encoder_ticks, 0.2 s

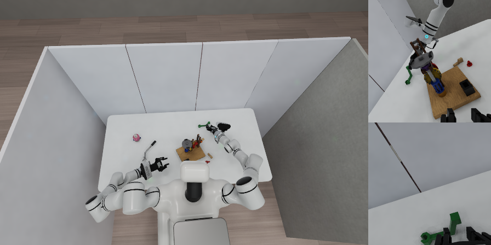R joints 36 104 -131 -43 38 2 47, 552 -193 48, 75 25 -61, 2 -93 -36, 31. L joints 2 -82 -46 -77 -154 41 -19, 268 135 108, 46 -78 -43, -85 -25 -46, 32. Camera -120 43 1356, 48 -3 -88, -4 -100 1
2461,3226,557,1563,2477,2074,2587,31,2075,1111,1526,1170,297,2511,1828,32

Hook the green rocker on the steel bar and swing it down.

2517,3232,476,1646,2522,2025,2628,31,2075,1111,1526,1170,297,2511,1828,32
